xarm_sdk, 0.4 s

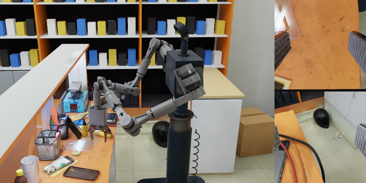R 372 -445 85, -43 -76 -48, -87 50 -1, 81. L 515 182 70, 0 -1 -100, -95 30 0, 70. Base. Camera 451 1746 929, -9 -93 -34, -100 10 0
right.set_servo_cartesian([372.3, -444.6, 84.9, -179.1, -61.1, -120.5])
right.set_gripper_position(850)
left.set_servo_cartesian([514.9, 182.1, 69.5, -179.9, -0.4, -107.4])
left.set_gripper_position(740)
base.move(0.0, 0.0, 0.0)

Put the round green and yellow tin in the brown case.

right.set_servo_cartesian([372.1, -444.6, 85.0, -179.1, -61.2, -120.6])
left.set_servo_cartesian([514.9, 182.1, 69.4, -179.9, -0.4, -107.4])
left.set_gripper_position(739)
base.move(19.6, 1.5, 0.0)
